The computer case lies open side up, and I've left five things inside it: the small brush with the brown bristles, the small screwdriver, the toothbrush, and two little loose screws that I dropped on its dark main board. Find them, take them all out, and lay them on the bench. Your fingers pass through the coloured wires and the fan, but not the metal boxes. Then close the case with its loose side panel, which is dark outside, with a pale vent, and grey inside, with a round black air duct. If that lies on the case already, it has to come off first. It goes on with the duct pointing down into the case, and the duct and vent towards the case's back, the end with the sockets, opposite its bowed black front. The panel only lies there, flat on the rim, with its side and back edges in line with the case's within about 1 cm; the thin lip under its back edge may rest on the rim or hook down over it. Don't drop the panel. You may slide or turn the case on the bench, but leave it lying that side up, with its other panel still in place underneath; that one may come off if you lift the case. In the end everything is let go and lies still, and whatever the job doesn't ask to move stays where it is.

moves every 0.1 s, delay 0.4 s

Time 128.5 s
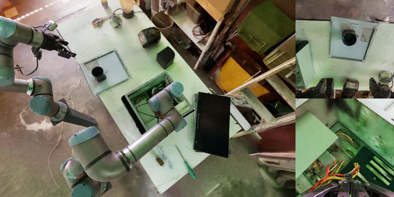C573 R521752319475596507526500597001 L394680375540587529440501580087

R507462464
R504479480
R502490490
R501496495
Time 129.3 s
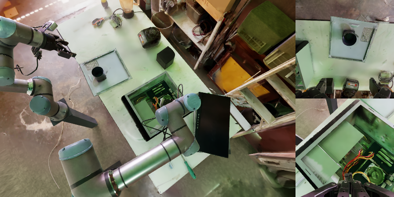C573 R528726297474596506525500597001 L394680375540587529440501580087

R499503502
R499503502
R500502502
R500502502
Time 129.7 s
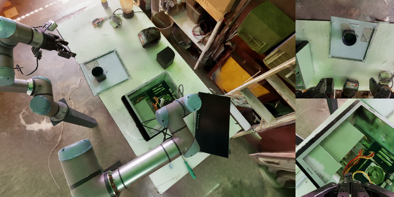C573 R528726296475597506525500597001 L394680375540587529440501580087

hold
hold
hold
hold
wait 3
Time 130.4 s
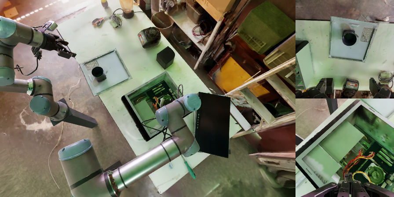C573 R528727297474596506525501597001 L394680375540587529440501580087

R504503488
R513515460
R522530424
R524543392501499500499
R519537407
R513539403
R507532420
R503523442
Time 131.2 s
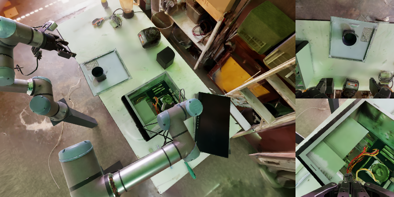C573 R532731286474596506525500597001 L394680375540587529440501580087

R501515462
R500508479
R499504489
R499501495
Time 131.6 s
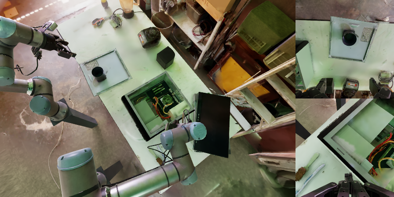C573 R535740264474596507525500597001 L394680375540587529440501580087

hold
R500499502
R500498504
R500499504
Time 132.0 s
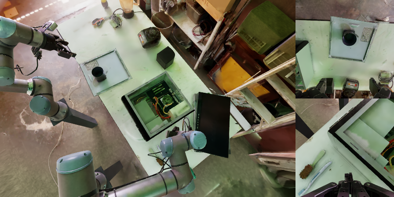C573 R535743258474596507524500597001 L394680375540587529440501580087

R500499504
R500499503
hold
hold
hold
